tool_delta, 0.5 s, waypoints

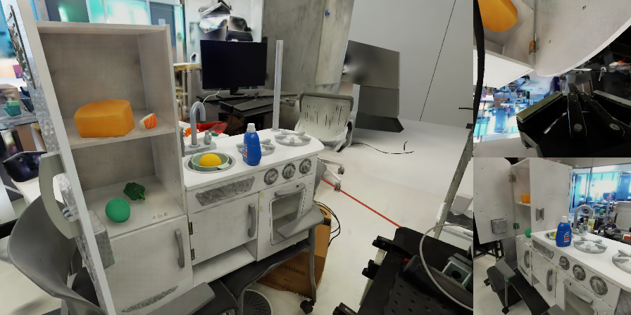R -278 -125 377, -77 62 15, -22 -3 -98, 0. Camera 606, 0 40 92, 100 0 0

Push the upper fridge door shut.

R525525562503504498500
